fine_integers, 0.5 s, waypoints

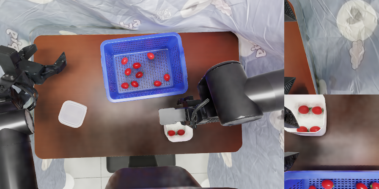R 113 -157 133, -6 4 -100, 100 7 -5, 51. L 369 342 162, 77 -21 -60, -28 -96 -2, 103. Camera 169 23 788, 2 -3 -100, -2 -100 3
11288,-15680,13291,-20922,-22524,164,5068,36921,34231,16210,26898,-3986,13510,10300

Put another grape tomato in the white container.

20977,-13153,14601,-20675,-22520,314,5058,36921,34231,16210,26898,-3986,13510,10300
